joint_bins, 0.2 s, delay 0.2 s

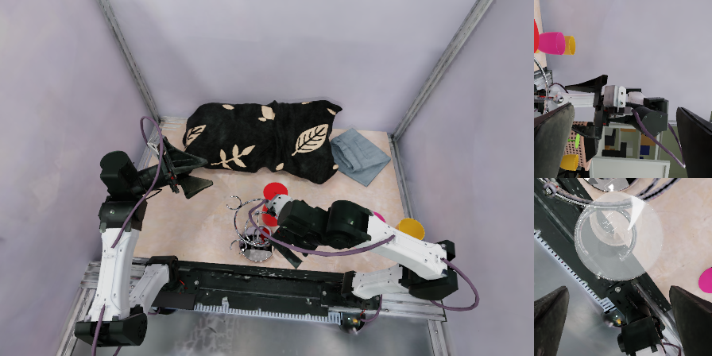R joints 77 71 88 -84 13 19, 78 -102 275, 28 35 -89, 81 -58 3, 89. L joints 6 45 60 -17 64 -87, 192 153 427, 53 -85 -2, 0 -3 100, 88. Camera -179 -30 1000, 54 3 -84, 8 -100 1

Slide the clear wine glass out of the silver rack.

126 132 128 133 126 125 255 128 128 128 128 128 128 255
